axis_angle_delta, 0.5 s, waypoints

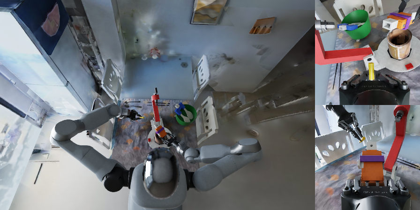R 351 -36 196, 64 63 -44, 68 -73 -4, 54. L 484 147 219, 21 -61 -76, -95 5 -30, 13. Camera -87 26 1425, 50 -1 -87, 3 -100 2

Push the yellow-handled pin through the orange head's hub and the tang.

right position: 7.1 2.3 2.0; rotation: 0.19 0.00 -0.98 22.2; gripper: 1.4
left position: 3.5 -7.2 12.6; rotation: -0.93 -0.35 -0.08 34.5; gripper: 0.0
